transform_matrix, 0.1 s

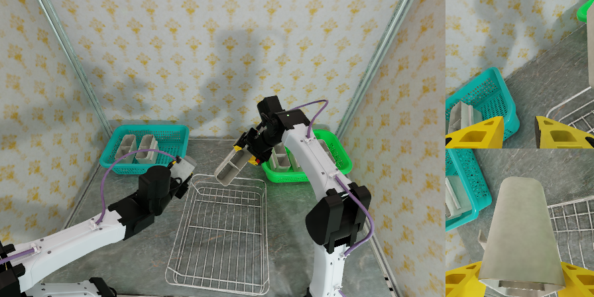R 420 -98 251, 28 49 -83, -34 -75 -56, 51. L 354 104 248, 93 -23 -29, -34 -82 -46, 23. Camera -100 -41 810, 70 2 -72, 3 -100 0
right matrix: 0.896 -0.345 0.279 0.420 -0.442 -0.753 0.488 -0.098 0.042 -0.561 -0.827 0.251; gripper: 0.051
left matrix: 0.129 -0.345 0.930 0.354 -0.525 -0.819 -0.230 0.104 0.841 -0.459 -0.287 0.248; gripper: 0.023

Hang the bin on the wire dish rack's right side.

right matrix: 0.914 -0.309 0.263 0.393 -0.403 -0.771 0.494 -0.128 0.050 -0.557 -0.829 0.270; gripper: 0.011
left matrix: 0.196 -0.343 0.918 0.366 -0.454 -0.862 -0.225 0.119 0.869 -0.373 -0.325 0.253; gripper: 0.024
